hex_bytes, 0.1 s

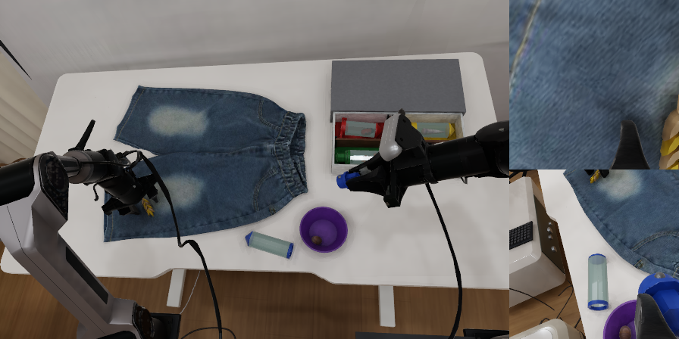R 91 629 264, -84 53 7, 30 36 88, 21. L -391 836 315, 0 100 0, 84 0 55, 46. Camera 856, -13 90 42, 99 14 0

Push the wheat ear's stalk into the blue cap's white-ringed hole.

800800800800800800FFF7F77F980C8117E97E0FD2
